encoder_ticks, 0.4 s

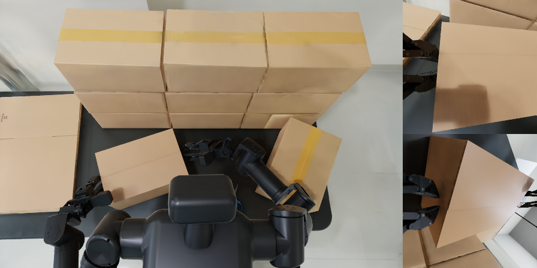R joints -20 -26 46 -86 23 -15 45, 382 67 159, 10 80 -59, 80 29 53, 18. L joints 55 23 33 -120 -36 -9 -38, 245 423 162, 62 -11 -78, -77 -28 -57, 18. Camera -10 5 1444, 35 -2 -94, 0 -100 2
1824,1751,2571,1072,2315,1873,2559,18,2671,2307,2421,679,1636,1947,1620,18

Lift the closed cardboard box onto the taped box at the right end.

1827,1757,2574,1068,2320,1879,2556,18,2667,2304,2413,671,1631,1955,1618,18
